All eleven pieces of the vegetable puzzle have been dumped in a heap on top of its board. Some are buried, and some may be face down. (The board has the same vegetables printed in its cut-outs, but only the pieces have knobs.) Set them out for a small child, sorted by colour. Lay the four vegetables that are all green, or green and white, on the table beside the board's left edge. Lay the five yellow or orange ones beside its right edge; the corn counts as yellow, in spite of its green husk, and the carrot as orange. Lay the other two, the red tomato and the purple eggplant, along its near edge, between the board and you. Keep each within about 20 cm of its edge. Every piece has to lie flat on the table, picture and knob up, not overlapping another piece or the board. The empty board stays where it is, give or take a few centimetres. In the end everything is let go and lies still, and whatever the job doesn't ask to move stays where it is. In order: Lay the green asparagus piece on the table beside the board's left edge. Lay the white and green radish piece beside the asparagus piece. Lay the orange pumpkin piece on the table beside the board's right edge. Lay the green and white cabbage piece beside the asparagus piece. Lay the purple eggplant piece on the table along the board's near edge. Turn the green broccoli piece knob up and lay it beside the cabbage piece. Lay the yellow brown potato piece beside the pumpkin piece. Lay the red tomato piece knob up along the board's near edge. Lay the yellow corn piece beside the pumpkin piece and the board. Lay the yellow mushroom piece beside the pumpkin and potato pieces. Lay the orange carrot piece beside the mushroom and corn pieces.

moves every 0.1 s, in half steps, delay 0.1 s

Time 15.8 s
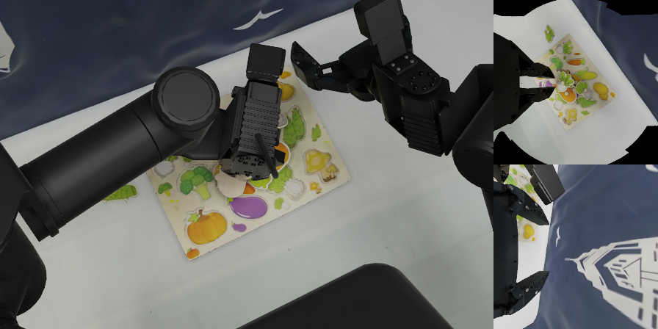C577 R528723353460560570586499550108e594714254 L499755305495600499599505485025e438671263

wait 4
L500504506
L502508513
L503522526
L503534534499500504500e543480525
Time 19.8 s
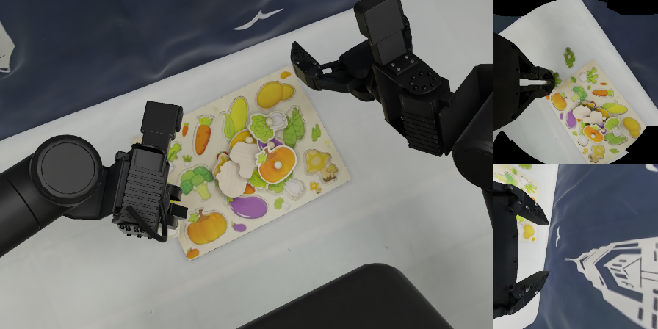C577 R528723353460560570586499550108e594714254 L465758286498600501599502485012e409665241

L451556453
L480558475
L498544491
L499530496e504522493
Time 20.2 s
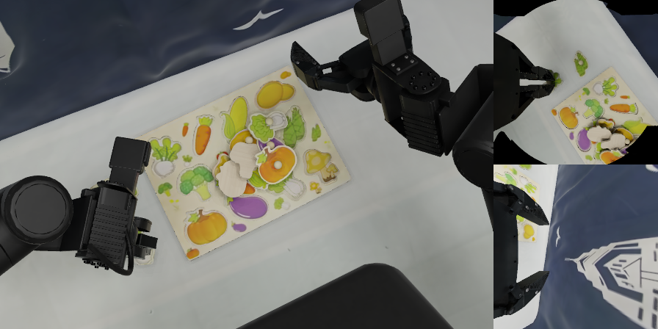C577 R528723353460560570586499550108e594714254 L456769278499600500599501484012e404667232

L502512501e502514494
L503502503
L501498504
L501498504
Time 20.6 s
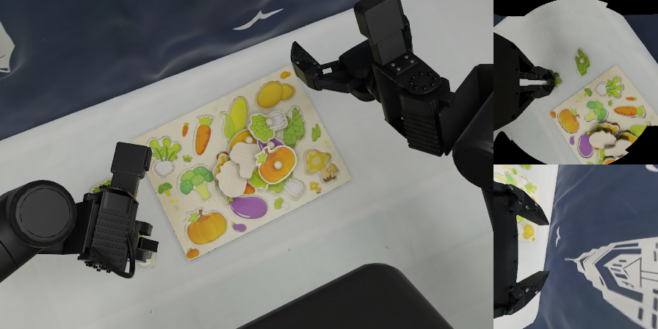C577 R528723353460560570586499550108e594714254 L457772277499600500599500485012e405670232

L501498504
L501498504
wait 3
R498508487497490497460 L500500500501500498514
R495518476493480494460 L500500500501500498514
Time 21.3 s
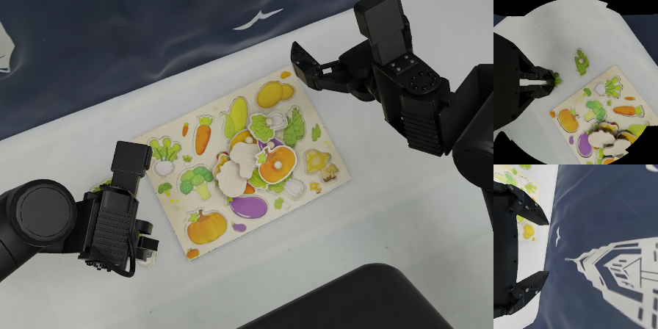C577 R527724352458560568585499553104e597712255 L457771278500600500599500485013e405669232

R495540446486458483460 L498486499500500500512
R490558420478438475460e627418570 L500474500500500500505
R493574402475438466460e603414584 L484442497
R496582399476446460464 L467418491
